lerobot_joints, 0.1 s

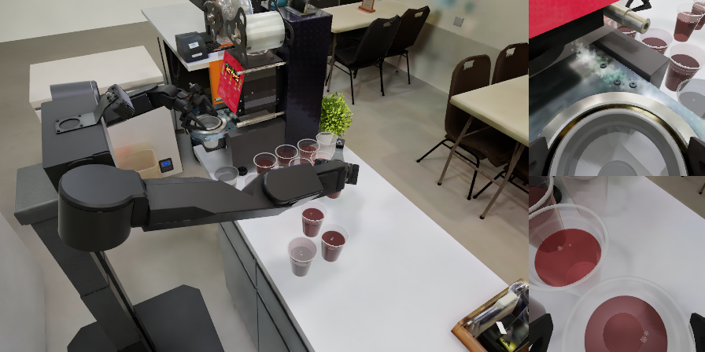R joints -69 -1 61 -9 -45 38 21, 705 -23 106, 50 56 -66, 75 -66 0, 99. L joints -6 -55 11 100 65 -42 -40, 386 338 211, 62 -64 -46, -71 -70 0, 98. Camera 69 -706 882, 35 66 -66, 89 -46 0
{"right_j1.pos": -69.2, "right_j2.pos": -1.2, "right_j3.pos": 60.8, "right_j4.pos": -8.8, "right_j5.pos": -44.6, "right_j6.pos": 37.8, "right_j7.pos": 20.9, "right_grip.pos": 99, "left_j1.pos": -5.7, "left_j2.pos": -54.9, "left_j3.pos": 11.4, "left_j4.pos": 100.2, "left_j5.pos": 65.0, "left_j6.pos": -42.0, "left_j7.pos": -40.4, "left_grip.pos": 98}

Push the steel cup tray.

{"right_j1.pos": -69.2, "right_j2.pos": -1.2, "right_j3.pos": 60.8, "right_j4.pos": -8.7, "right_j5.pos": -45.0, "right_j6.pos": 37.4, "right_j7.pos": 21.4, "right_grip.pos": 100, "left_j1.pos": -5.7, "left_j2.pos": -54.9, "left_j3.pos": 11.4, "left_j4.pos": 100.2, "left_j5.pos": 65.0, "left_j6.pos": -42.0, "left_j7.pos": -40.4, "left_grip.pos": 100}
